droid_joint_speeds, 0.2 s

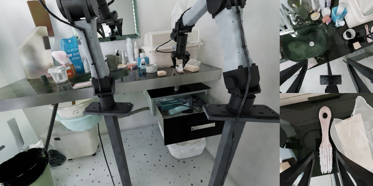R joints 24 116 93 -54 3 13, 407 -81 342, 23 5 -97, 17 -98 -1, 54. L joints 12 77 98 -84 6 10, 275 289 566, 46 -1 -89, 0 -100 1, 98. Camera -412 -2 539, 88 22 -42, 20 -98 -10

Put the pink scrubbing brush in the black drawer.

[0.00, 0.01, -0.03, 0.04, 0.01, 0.00, 0.45, 0.00, 0.00, 0.00, 0.00, 0.00, 0.00, 0.00]
